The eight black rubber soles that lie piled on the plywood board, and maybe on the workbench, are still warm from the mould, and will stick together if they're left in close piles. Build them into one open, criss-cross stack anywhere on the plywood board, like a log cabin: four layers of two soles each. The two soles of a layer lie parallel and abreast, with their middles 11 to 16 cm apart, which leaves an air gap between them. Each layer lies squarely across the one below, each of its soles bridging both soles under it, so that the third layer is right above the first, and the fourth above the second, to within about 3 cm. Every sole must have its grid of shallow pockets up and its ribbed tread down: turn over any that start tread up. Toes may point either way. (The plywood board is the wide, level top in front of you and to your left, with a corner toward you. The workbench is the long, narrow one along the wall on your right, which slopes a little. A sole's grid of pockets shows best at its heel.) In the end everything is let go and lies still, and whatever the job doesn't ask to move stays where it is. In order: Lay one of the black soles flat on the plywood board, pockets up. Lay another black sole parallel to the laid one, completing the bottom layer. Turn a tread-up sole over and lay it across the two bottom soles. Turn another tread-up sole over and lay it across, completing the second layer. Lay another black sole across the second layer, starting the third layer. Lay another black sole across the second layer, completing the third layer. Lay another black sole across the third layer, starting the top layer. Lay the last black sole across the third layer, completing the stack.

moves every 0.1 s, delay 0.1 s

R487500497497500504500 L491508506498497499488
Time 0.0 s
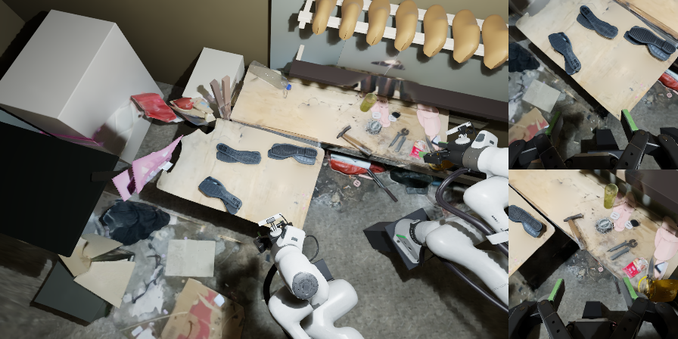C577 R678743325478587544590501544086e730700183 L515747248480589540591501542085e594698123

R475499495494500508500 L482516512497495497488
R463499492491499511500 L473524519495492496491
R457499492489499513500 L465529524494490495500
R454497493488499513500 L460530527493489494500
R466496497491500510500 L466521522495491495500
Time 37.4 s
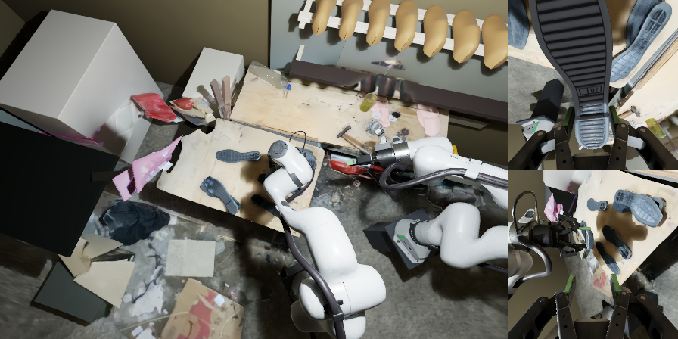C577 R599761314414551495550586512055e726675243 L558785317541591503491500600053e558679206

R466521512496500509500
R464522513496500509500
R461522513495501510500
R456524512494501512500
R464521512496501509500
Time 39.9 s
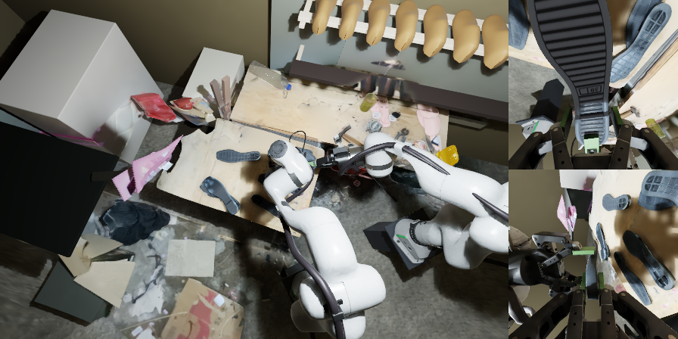C577 R565780316407534491534594502015e679678254 L558785317541591504490500600064e558679206

R499497499 L478470495499502504507
R499495499 L473468492498502505500
R499494499 L472470490497502506500
R499495499 L476476490497502506500
R500496498 L483484491497502505500
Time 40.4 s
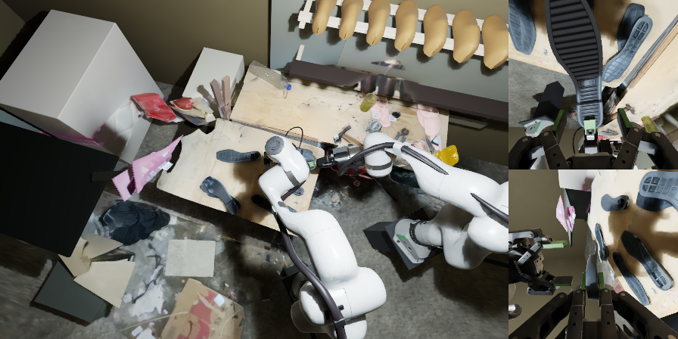C577 R565780317407535491535594502015e678678254 L550774318538592505491499600076e558678204

R501497498 L487488492497502504500
R501498498 L489491492497502503500
R502498498 L489492492497502503500
R502499498 L489493493497501503500
R502499498 L490493493498501503500
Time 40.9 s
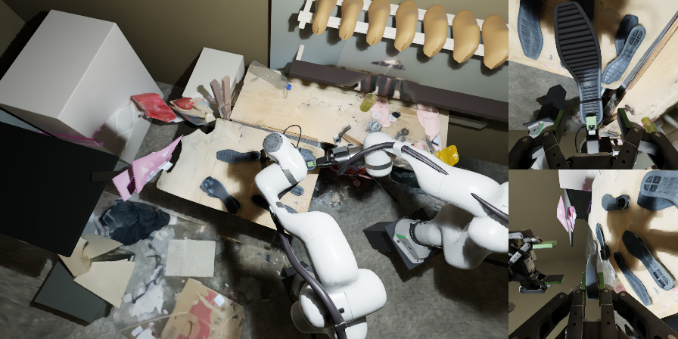C577 R564780317407534491534594501015e678678254 L546769317535594503493499600076e557677203

R502500498 L491493493498501503500
R502501499 L491493492497502503500
R502501499 L492495492497502502500
R502502499479508498490 L494497492497501502500
R502501499458516496490 L495499493498501502500
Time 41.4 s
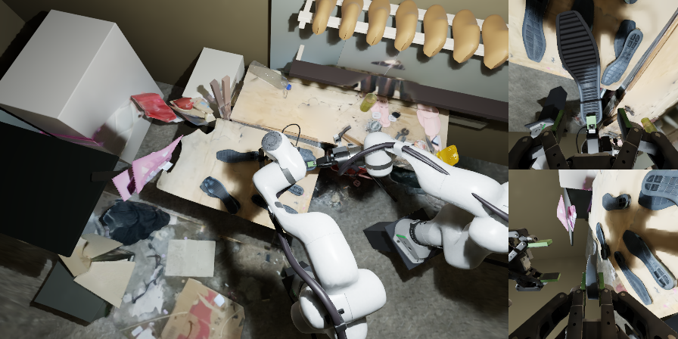C577 R564779316407534490535594499015e679678254 L544767317533594503493499600076e557677203

R502501499442522494490 L497501493498501502500
R501500500435525493490 L497501493
R501500500431526493490 L497501493
R501500501430526493490 L498500494
R501500501429527492490 L499500495
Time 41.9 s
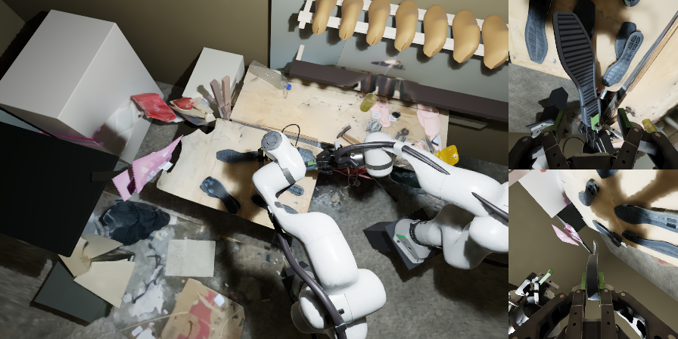C577 R564779316407534490531564429015e679678255 L543767316532595502494500600076e557677202

R501501501429527492490 L500500497
R500501500428527492490
R501501500428527492490
R501501501427527492490
R501501501427527492490
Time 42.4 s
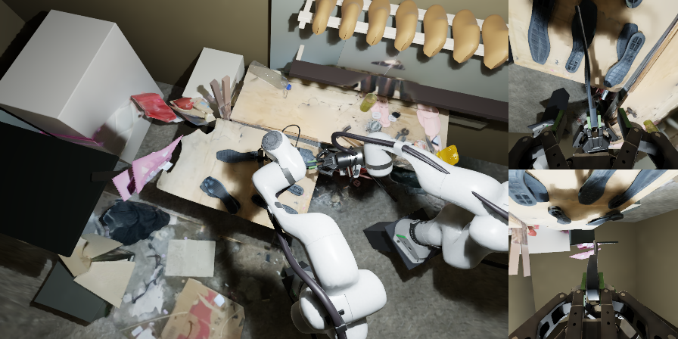C577 R564779316406534490500471404015e679678255 L543767315532595501494501600076e557677202

R501501501426528492490
R501501500426528492490
R501501500426528491490
R501501500425528491490
R502501501446520493490
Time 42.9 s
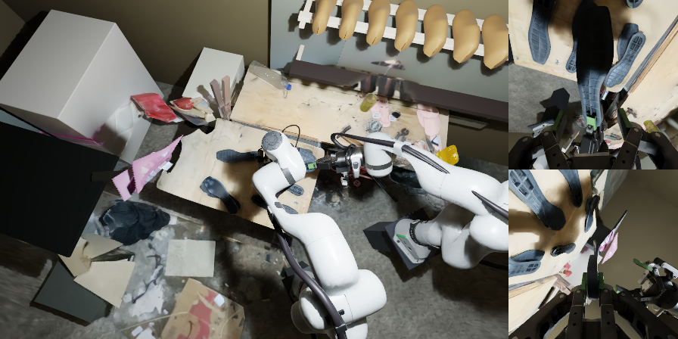C577 R564779316406534490473413459015e679678255 L543767315532595501494501600076e557677202

R502501501467513496490
R502502502485507498490
R502502501494504499490
R501502501497502499490
hold
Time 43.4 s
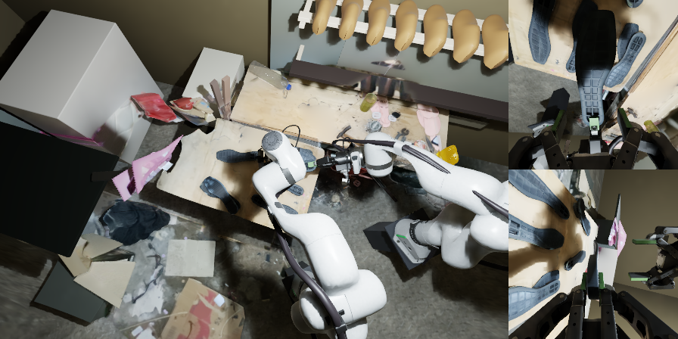C577 R564779316406534490466406497015e680678256 L543767315532595501494501600076e557677202

hold
hold
hold
hold
hold
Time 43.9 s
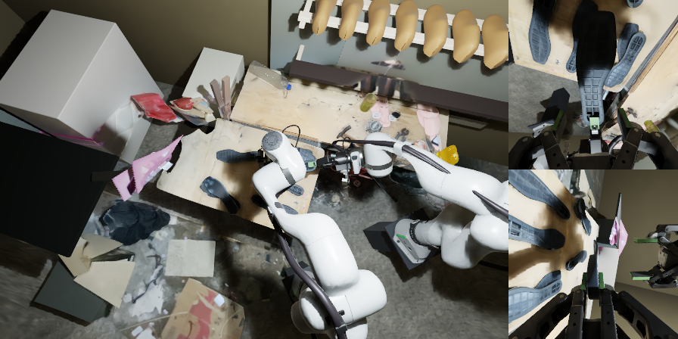C577 R565780316407535490465406499015e680678256 L543767315532595501494501600076e557677202

hold
L503510501499500500500
L507521501
L511532502498501500500
L513537504
L513537506498501500500
L511532507
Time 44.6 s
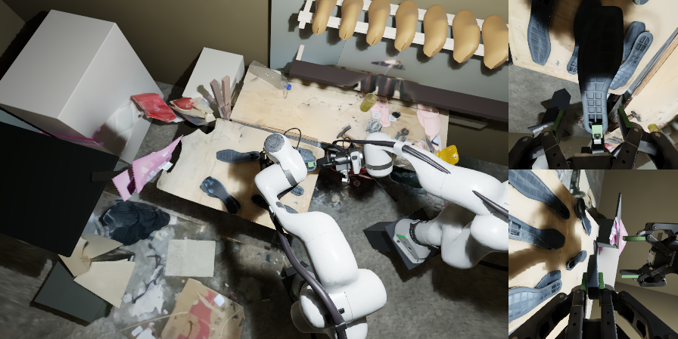C577 R565780316407535490465406499015e680678256 L545774314531595499494503600076e557677203

L509524507498501500500
L507519506
L506516506
L505515506
L505515506
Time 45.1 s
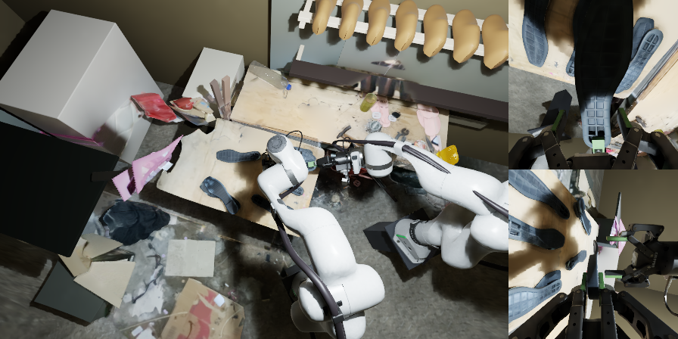C577 R565779316407534490466406499015e680678256 L548782314531595497495505600076e557679206

L505514506
L505514506
L505513506
L504511506
L504508506
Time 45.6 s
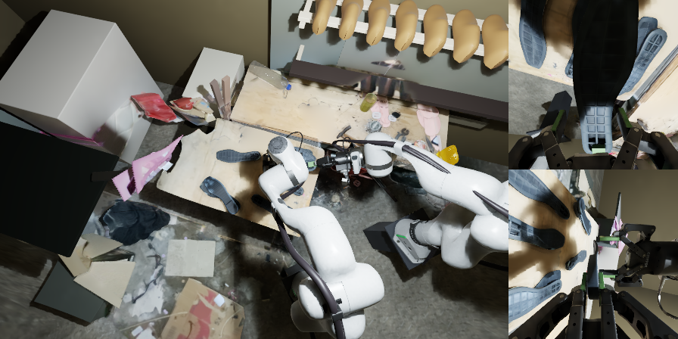C577 R565779316407534490466406499015e680678256 L549785314531595497495505600076e557679207

L503506506
L503505507
L503504507
L503504507
L503504506500500500460
L501503505500499500460
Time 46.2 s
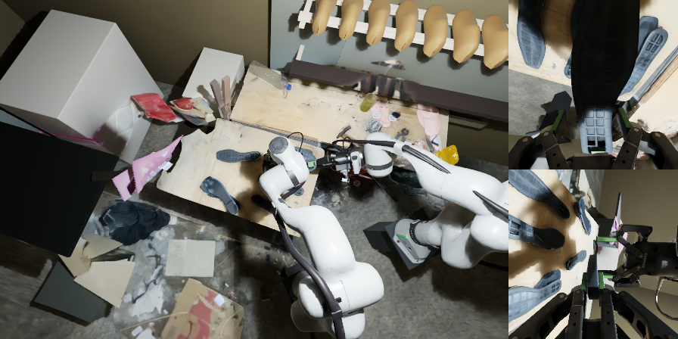C577 R565779316407534490466406499015e680678256 L549786314531595497496505600074e557679207

L500501504500499500460
L499499503500500500460
L499499501500500499460
L499499501500500499460
L499499500500500499460
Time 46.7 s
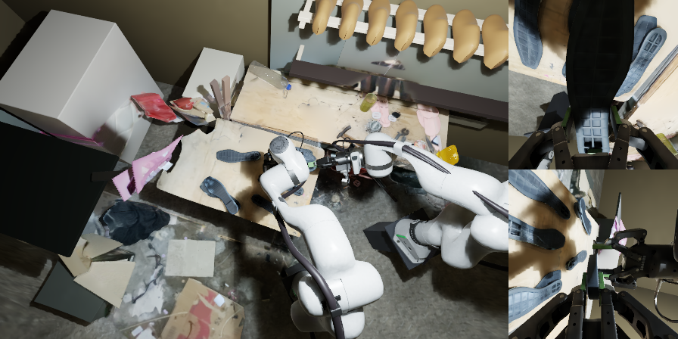C577 R565780316407535490465406499015e680677255 L550787315531595497495504600056e557680208

R500499501500500500540
R500499500500500500540
R512494502500500500539 L494501500
R525491503500500500530 L489503499
R538487504500500500521 L487505495501505500490
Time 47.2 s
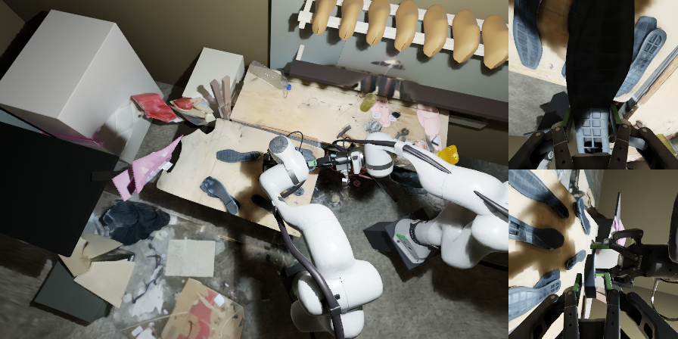C577 R565778317406534491466406498039e681677255 L549788315531595497495504600056e557680209

R549484503500500499512 L487507492501511501490
R551482500 L488508490502515501490
R550478499504495496530 L487510487502520503490
R548475498508490493530 L484512485503524503490
R536479497507491493528 L486510486502521503490
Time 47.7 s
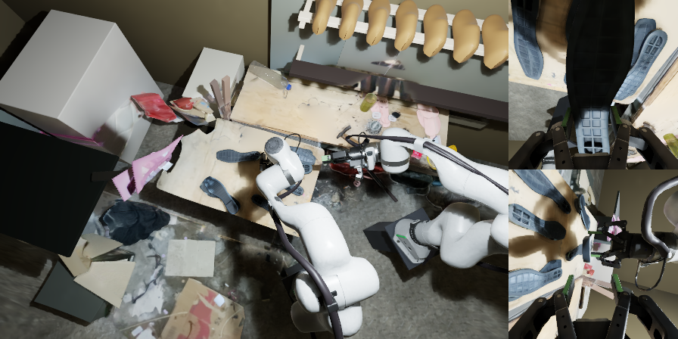C577 R579772321407535491465406494063e693674254 L545791314530595495507503600056e555681210

R534477499509490492518 L486511484502522503490
R534477500511488490510 L485512482502524504490
R528484499508490491500 L488509484502520503490
R530480503509490490500 L487510482502521503490
R531477505511489490500 L486512481503523504490
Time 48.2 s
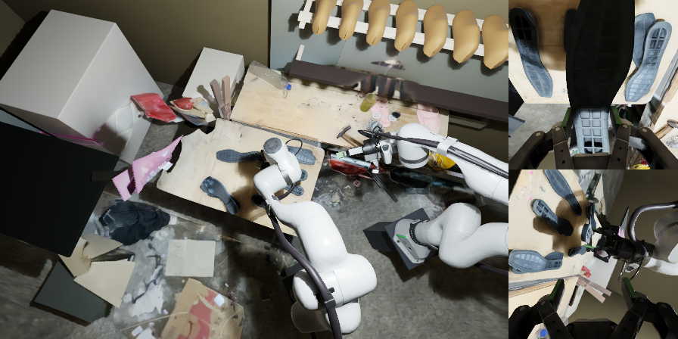C577 R590762322412544485460412475086e707673249 L541795311526596491530501595056e554682212

R526483505509491491500 L487510483503520503490
R527478506510491491500 L487512483503521504490
R529477506511489490500 L486513483504523504490
R524483503508490490500 L488511485503520504490
R526479503508489490500 L487512484503522504490
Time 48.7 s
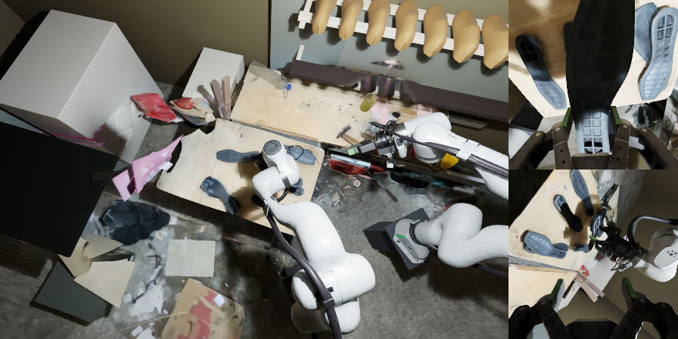C577 R600753326418555484456422455086e716673245 L537799307522597488551499586056e554682212

R529478504510488489500 L486513483504524504490
R524484503507490490500 L487511485504520503490
R525482503507490489500 L487513483504522503490
R526482503508489489500 L485514482504525504490
R520489501505491490500 L484516480504528504490
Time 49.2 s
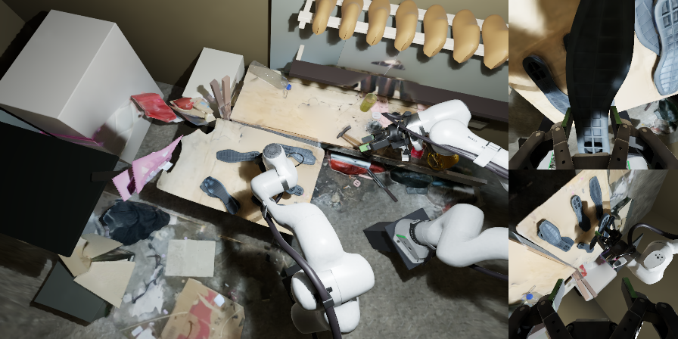C577 R609743328425564484457434438086e721674241 L532804304516598486570498572056e553682212

R513495500501495492500e492498496 L483517479504529504490
R508503498498497494500e489498498 L483517479504530504490
R505509497497498494500 L483517479505531504490
R504510497497499495500 L484516479505531504490
R503510498497499495500 L485516478505531504490
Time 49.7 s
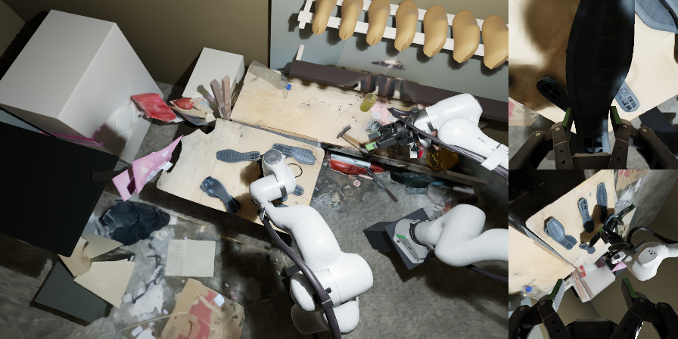C577 R613739329428568484458439433086e722674239 L526811299508599487589499545056e552682212

R502509500497499495500 L485515477504531505490
R501506501498500496500 L485514477504531505490
R500502502 L486514477504531504490
L486513477504531504490
L487514477504531504490
